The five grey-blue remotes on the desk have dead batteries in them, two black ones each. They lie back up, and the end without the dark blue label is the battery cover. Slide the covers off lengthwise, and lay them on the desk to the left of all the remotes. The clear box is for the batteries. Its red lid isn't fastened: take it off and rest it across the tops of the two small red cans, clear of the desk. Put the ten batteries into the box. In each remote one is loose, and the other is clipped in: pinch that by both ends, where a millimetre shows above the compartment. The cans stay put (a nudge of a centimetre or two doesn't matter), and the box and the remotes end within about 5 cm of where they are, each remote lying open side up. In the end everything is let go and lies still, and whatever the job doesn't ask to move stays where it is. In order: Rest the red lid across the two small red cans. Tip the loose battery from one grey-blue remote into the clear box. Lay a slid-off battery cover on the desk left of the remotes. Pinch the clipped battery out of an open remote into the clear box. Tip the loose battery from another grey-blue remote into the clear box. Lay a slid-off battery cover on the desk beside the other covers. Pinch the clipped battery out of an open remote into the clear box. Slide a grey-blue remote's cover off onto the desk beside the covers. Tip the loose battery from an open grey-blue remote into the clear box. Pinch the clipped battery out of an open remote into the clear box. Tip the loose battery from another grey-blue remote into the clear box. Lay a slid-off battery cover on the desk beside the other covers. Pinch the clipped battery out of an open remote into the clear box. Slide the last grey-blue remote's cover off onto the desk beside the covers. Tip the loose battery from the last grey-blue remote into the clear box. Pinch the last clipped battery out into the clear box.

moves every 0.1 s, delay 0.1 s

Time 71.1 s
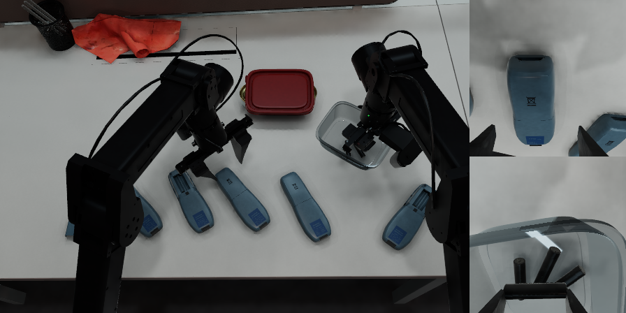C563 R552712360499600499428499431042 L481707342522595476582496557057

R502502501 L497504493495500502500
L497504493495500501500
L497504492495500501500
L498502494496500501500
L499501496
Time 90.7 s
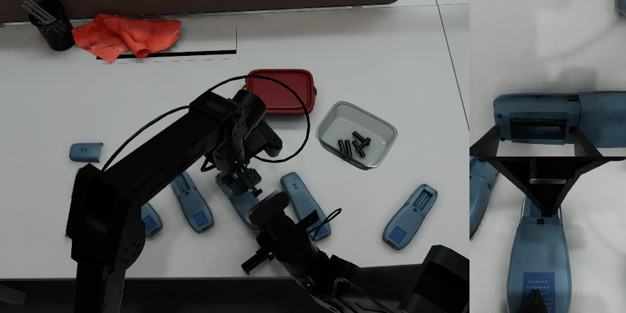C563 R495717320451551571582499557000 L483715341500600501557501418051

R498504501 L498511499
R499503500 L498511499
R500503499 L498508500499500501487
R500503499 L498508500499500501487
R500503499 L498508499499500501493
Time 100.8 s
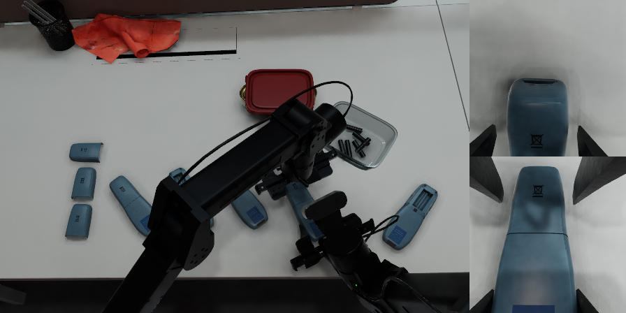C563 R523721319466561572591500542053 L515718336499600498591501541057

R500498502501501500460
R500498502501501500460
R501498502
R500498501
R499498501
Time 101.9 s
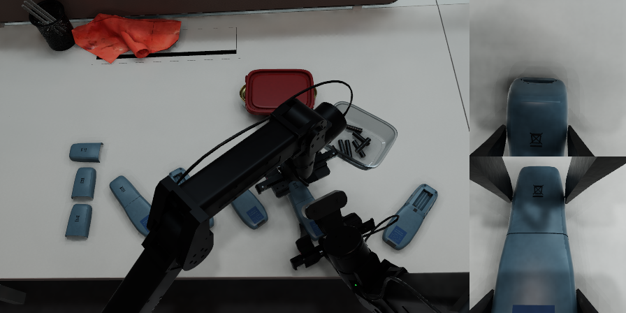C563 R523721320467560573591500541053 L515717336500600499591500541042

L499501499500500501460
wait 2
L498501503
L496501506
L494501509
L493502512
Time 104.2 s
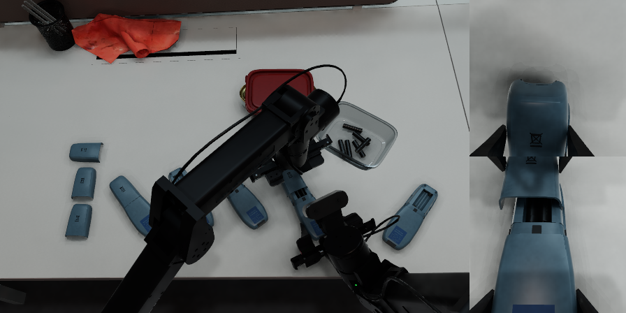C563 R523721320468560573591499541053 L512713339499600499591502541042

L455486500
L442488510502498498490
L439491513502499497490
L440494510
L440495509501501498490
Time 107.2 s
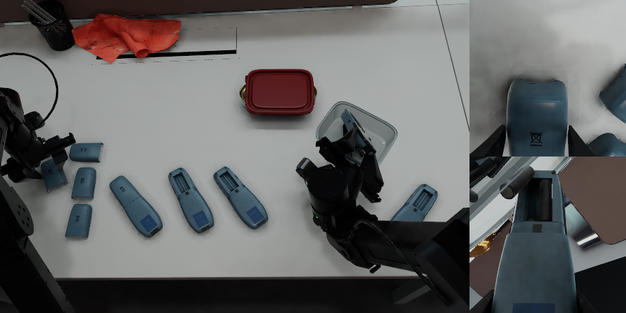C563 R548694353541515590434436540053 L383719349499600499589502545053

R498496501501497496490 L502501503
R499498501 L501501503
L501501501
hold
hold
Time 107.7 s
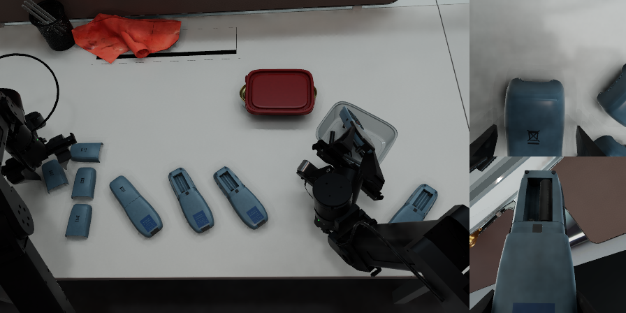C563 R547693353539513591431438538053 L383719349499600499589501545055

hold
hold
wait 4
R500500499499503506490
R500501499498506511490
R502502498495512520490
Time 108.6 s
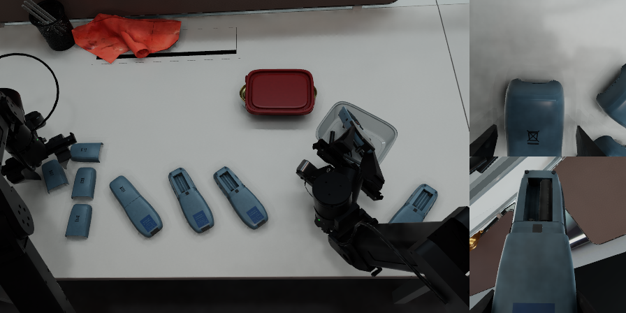C563 R547692353540516590436434540053 L383719349499600499590501545055

R503505496493517527490
R504507493493524533490
R507510490492529536490
R508508487493532536490
R507508486493533536490
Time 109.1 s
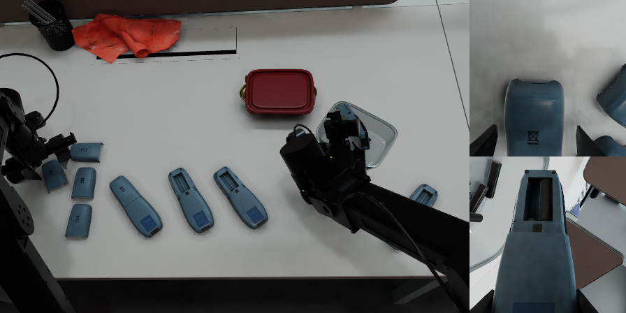C563 R546692353551548571494419559053 L383719349499600499590501545055

R506500485495532537490
R505492485498532539490
R489481483503523539490
R475473481509514538490
R463489475513506539490
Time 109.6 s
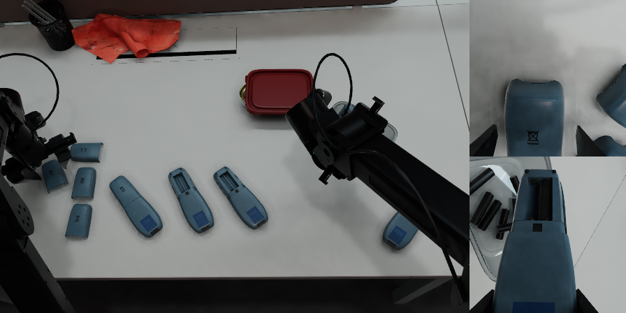C563 R543686347535577554563438547053 L383719349499600499590501545055

R458511471515502541490
R460528465513499542490
R462528463514498543490
R469531466512498539490
R475536469510497534490
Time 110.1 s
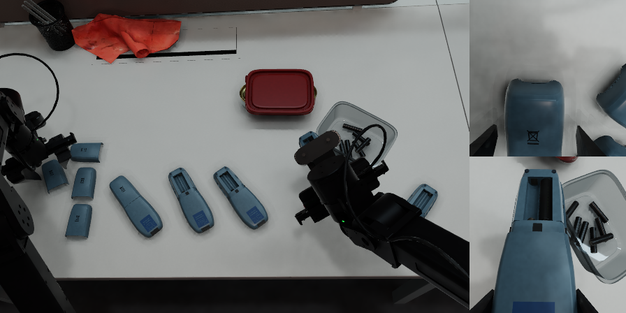C563 R528699328486572568589480540053 L383719349499600499590501545055

R483537475507497527490
R486534480506497522490
R489526491505499515490 L500491500
R492523496503499509490 L500482500
R494515501502500505490 L510477492503501499500
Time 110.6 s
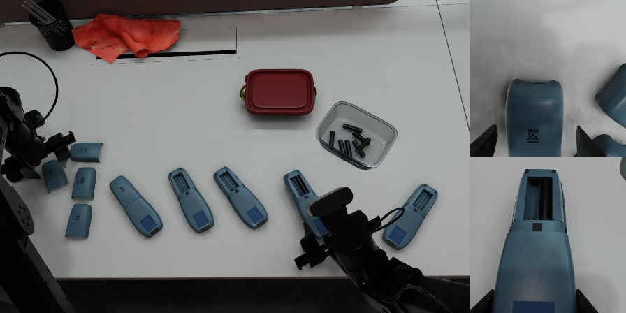C563 R524717318465560572591502542053 L383717350499600500590501545055

R496512502 L519475483506503499500
R498508502 L536481473512506499492
R499507500 L547490467517508499492
R499504500 L552493465520509500490
R499502500 L552493468522510501493
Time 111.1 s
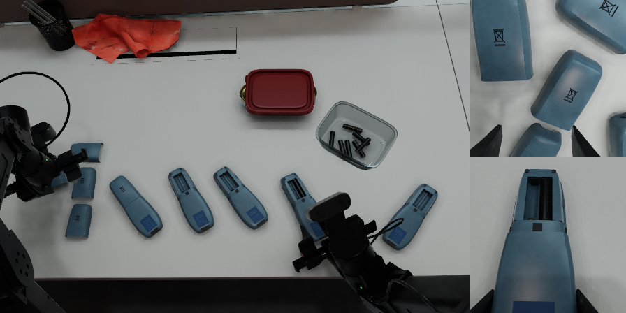C563 R523721319464559572590504543053 L401710334502598517593492535045

R500502500500500500514 L551492468521509501490
R500502500500500500512 L552493468521508501493
R500493500500500500509 L554494471520507501491
R501486499 L555495475519506502494
R500481502497496492500 L556496482518504502492
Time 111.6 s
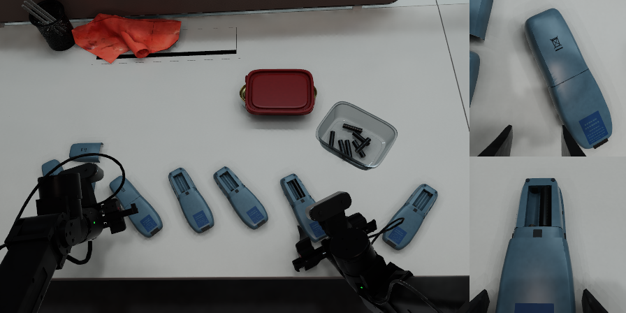C563 R522717319463557573590504543064 L429707317506588547598486515031

R499483504495491483500 L557498486517502502495
R499490506492481471500 L559499494516501502493
R500497507490473462500 L560499500516499501495
R500501507488466459494 L562499506516499501493
R500505506486463459494 L563499508516499501495
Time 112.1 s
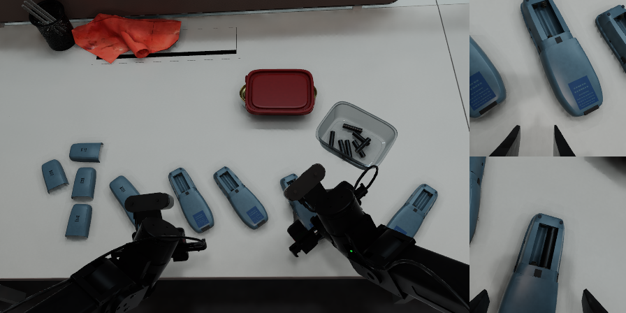C563 R519707326470576558569475568061 L460709311508576564599489500020

R500507505484460463494 L565497510517499500493
R501507505483459466500 L567496510517499500495
R501509504482457470495 L566497509516499501494
R501510503480455473500 L566497508516500501500
R501511501480459478500 L565498507516500502500
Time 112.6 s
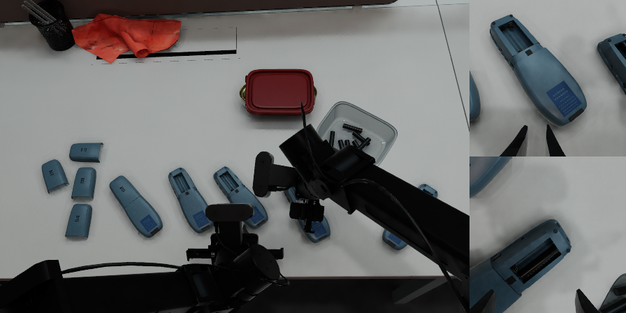C563 R517708334488596524500475597053 L494710314509561579600494494010

R502510499480463482500 L564498507516500503500
R504508496484472488500 L557497506515500503500
R504506494487480492500 L550497505514500503500
R503502493492490496500 L535497505511500503491
R503502493495496498500 L522497503508500503491
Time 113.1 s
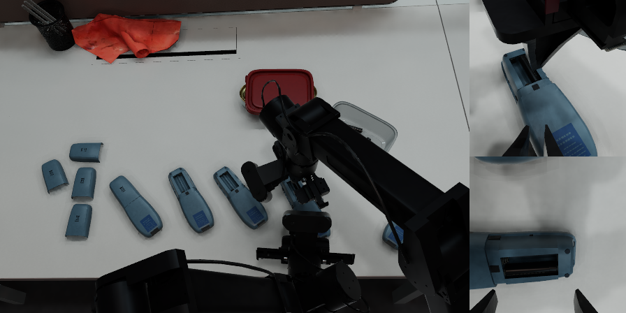C563 R517711337499600504461496592053 L522712316510545589599499490001

R502501493496498499500 L508496503505499502500
R502501493496499499500 L501496502503498501500
R502501493496499499500 L498496502
R502502493496499499500 L498498501
R501502496 L497499501
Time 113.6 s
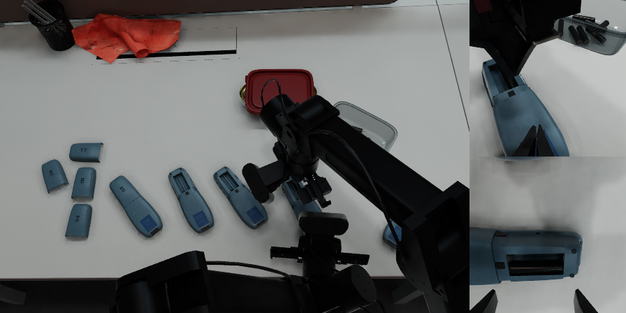C563 R518711336500600501460499591053 L524711317509542590599501489000

R501501498 L497498501
L498498500
hold
hold
hold
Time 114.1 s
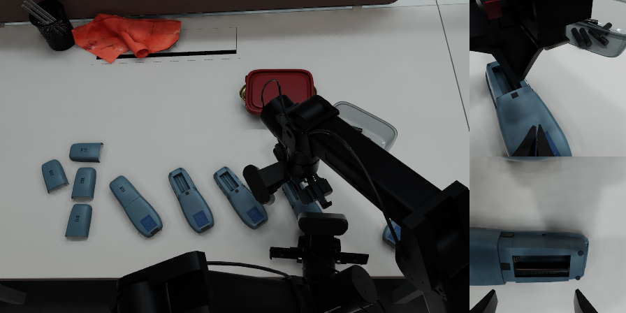C563 R518711336500600500459500591053 L524711317508541591600502491000

hold
R499505501 L499506502
R498511503 L499512504
R498513503 L499515504
R498512502 L500514503
R499510502 L501511501
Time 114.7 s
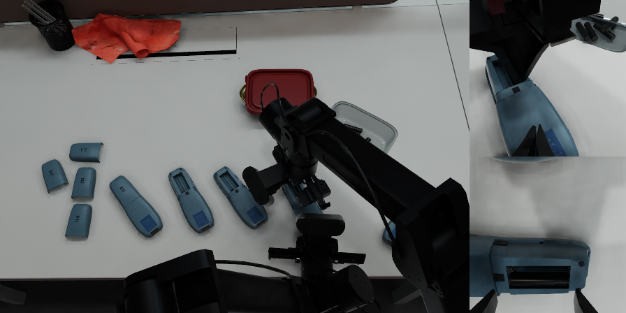C563 R518715336501600499459501591053 L523715318507541591600502492000

R499509501 L501511501
R499509501 L502507500
R499510501 L501507500
R499508501501501501485 L501507499498502501500
R499507501501501501486 L501507499498503501500
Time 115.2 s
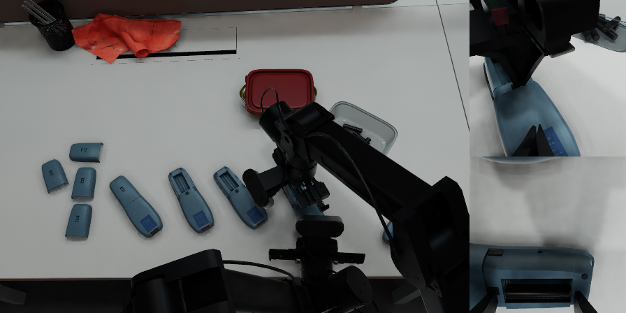C563 R517717336500600500459499591046 L523716318506539592600500493000

R500507500500500500492 L501507499498503501500
R500507500 L501507499498502501500
R500507500 L501507499497502501500
R500507500 L501506499497502501500
R500506500500501500506 L501506499498502501500
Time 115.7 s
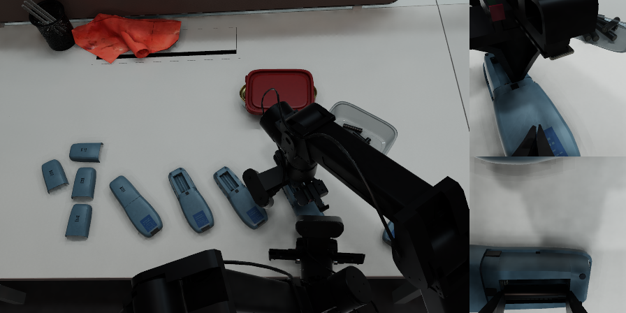C563 R517717336499600501459499591042 L523716318507539592600500493000

R500506500 L501506498498502501500
R500502500 L502505498498502501500
R500498500 L501505498498502501500
R500494500 L501505498498502501500
R500490500 L501505498498502501500
R501483499 L501505498498502501500
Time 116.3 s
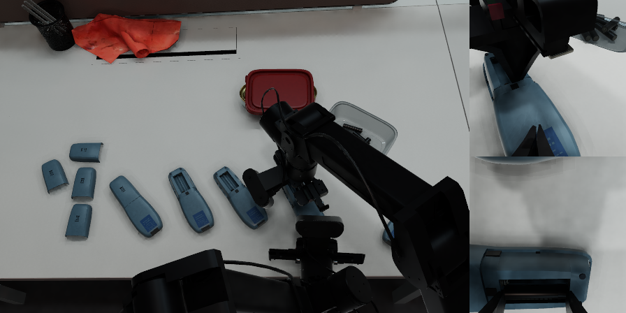C563 R517717336500600500459500591042 L523716318507539592600500492000

R500477500 L501505498498502501500
R500475500 L501491498498502501500
R500476499 L501477498498502501500
R500483499 L499479499
R500490499 L498480502503497498500
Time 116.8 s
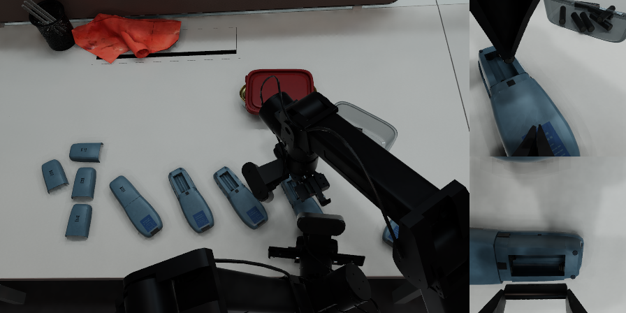C563 R517709337500600500459500591042 L523715317510545589599503487000

R500494499 L499483504505496497500
R500494499 L500482504506495496500
R500494499 L500481505506495496500
R499493499 L500481505506495496500
R499495500 L498485504505496497500
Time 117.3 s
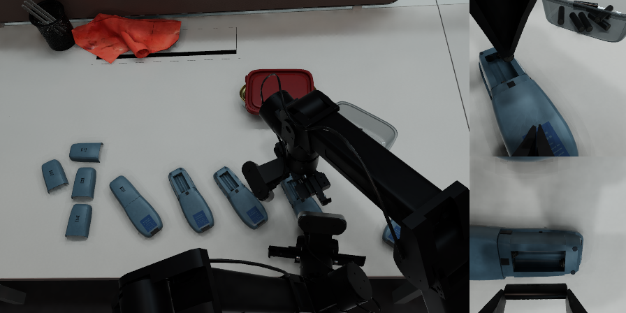C563 R518708336500600500460500592042 L524713317509544589599503488000

R499497500 L499490502504497498500
L499495501
L500498501
L500499501
hold
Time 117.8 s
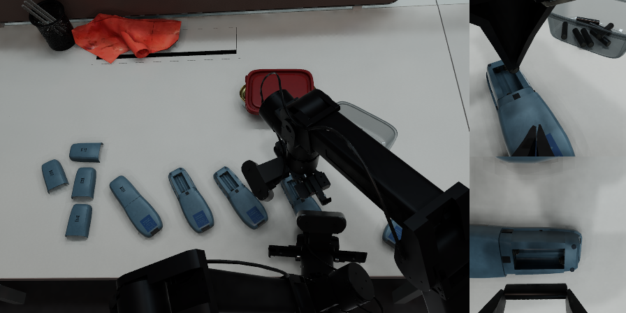C563 R517708336500600500460500592042 L523711318508541591600501491000

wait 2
R507497505500498500500
R514494510500496499500
R528489518500491499500 L492499502496500498514
R540487526500488499500 L484499504493500496506
R551491532499485498500 L469498506486500493505
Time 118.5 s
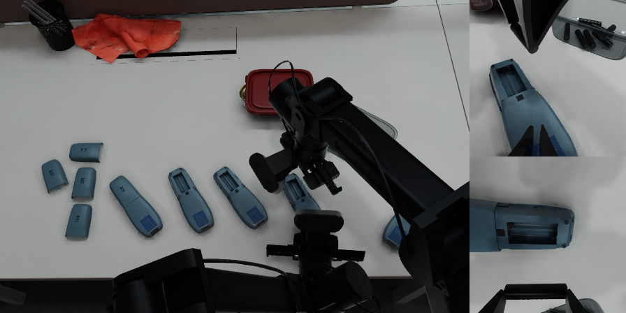C563 R525702343499600502453498588042 L520710319508543590600498492008

R554496534499483498500 L459499507481500490500
R551505531498482498500 L449497509475498488510
R546509528498483498500 L443498510472497487508
R531517519498487499500 L440500508470496488511
R517523510498491499500 L440502506469496488508
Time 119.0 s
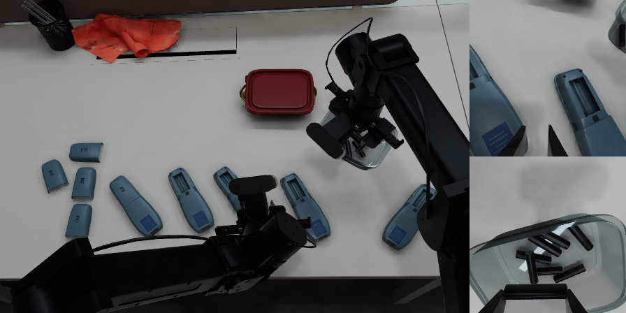C563 R549702358500600502436498576042 L494706326514570570597477504018

R505526504498494499500 L440503505468496490512
R502528503 L440504504468495491508
R501523502 L441505503468495492511
R501518502 L442504502468495492508
R501511502 L442506502467494493511
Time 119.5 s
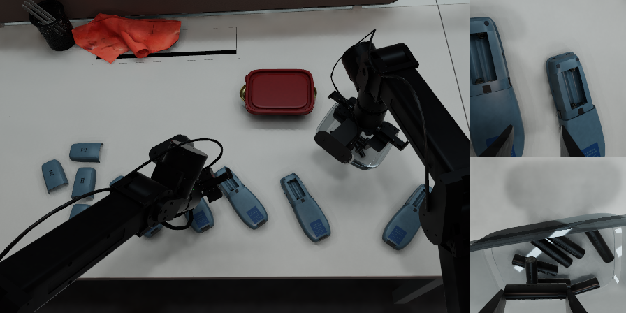C563 R550711359500600500432500573042 L464705333519592534590470532036

R502507501 L442508501467494495508
R502505500 L442508500467493496511
R502505500 L443507500467492496508
R502505500 L450506498470493497509
R502505500 L457504496473494498506
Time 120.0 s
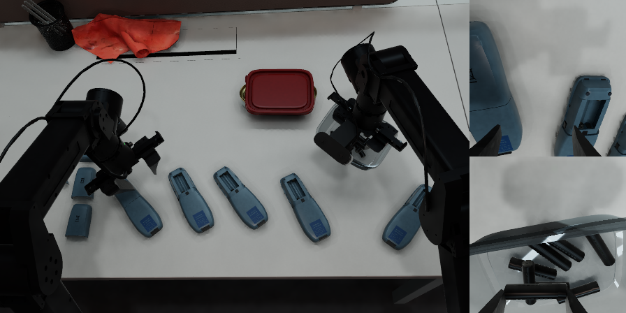C563 R550712359500600500432500573042 L433708339519598492581489558052

R501505500 L472501494480496498505
R501503500 L483500493485498499500
L494499493491499498500
L501499493495500498500
L504499494497500497500
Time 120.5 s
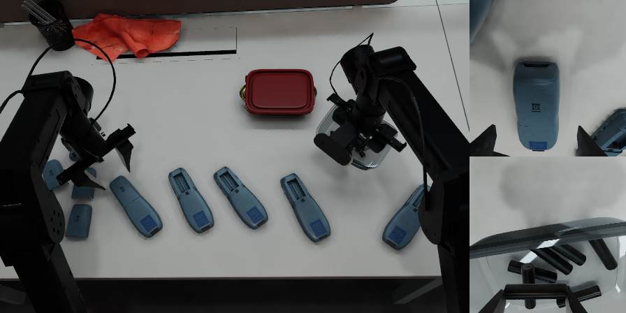C563 R550713359500600500431500573042 L424709340519595476578500562056

L504499495497500497500
L504499495497500498500
L504499495497500498500
L503499496
L502499498
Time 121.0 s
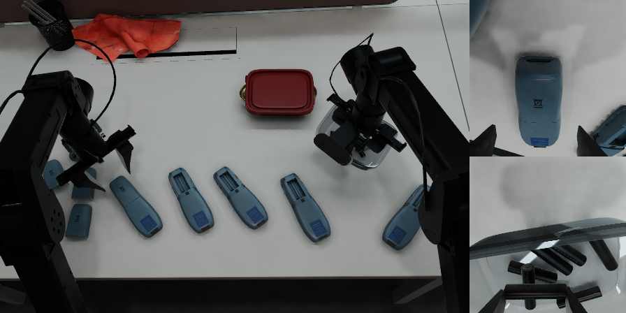C563 R550713359500600500431500573042 L424708339521594474578500562056

L502500499
hold
hold
R500500499500500500514
R500500500501500500510
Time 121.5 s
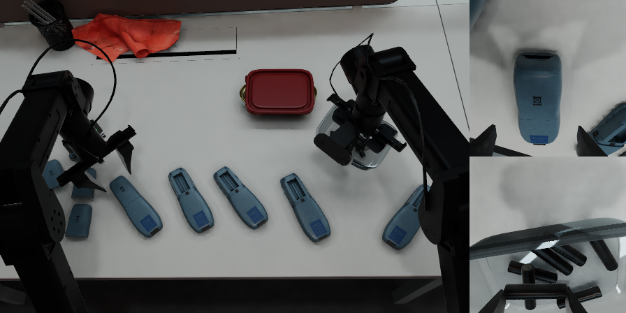C563 R550713359500600499431501573046 L424708338521594474578500562056

R500499500501500500505
R500497501
R500496501
R500497501
R500498500
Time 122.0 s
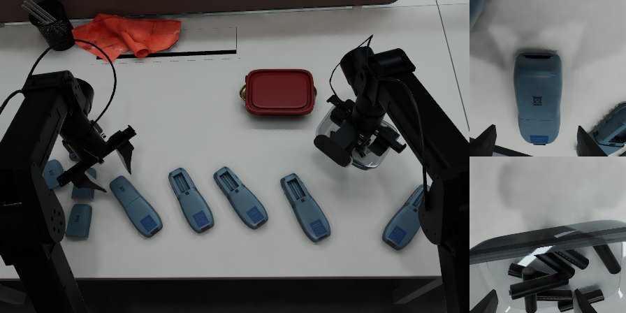C563 R550713359500600500431500573052 L424708338521594473578500562056

hold
hold
hold
hold
L500508499
L500517498
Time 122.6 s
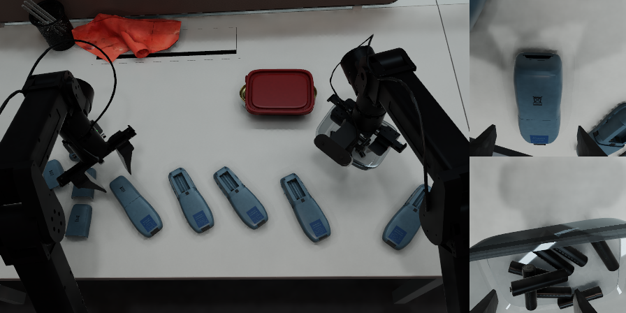C563 R550713359500600500431500573052 L424709338521594473578501562056

L500521501
L499520503
R500490500 L499513503
R500481500 L500508503
R491472496501505503500 L500503503
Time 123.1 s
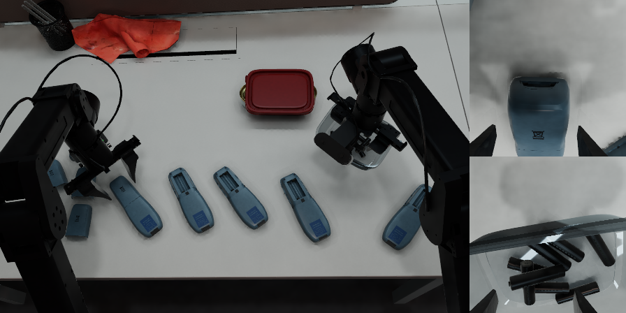C563 R550709360500600502431498573052 L424717337521594473578501562056

R483470491501509506500 L500502502
R458474486504519514500 L499501501501500499460
R436480482507528521500 L499500501501500499460
R424486482507533526505 L500500502501501500460
R423487485506534528505 L500500502501500500460
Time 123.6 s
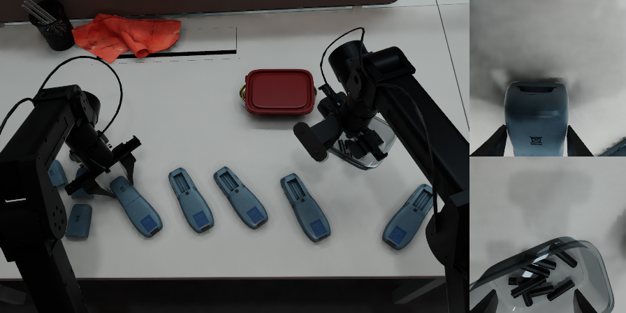C563 R531699352483598511458482589054 L425717337522594473578500562041

R426488487503535530506 L500491502501500500460
R425489487502534531500 L500482501501500500460
R424490486499532533500 L510474502500497500490
R423490486497531535500 L520469503500494500490
R424490486495530536505 L540474509500488499490
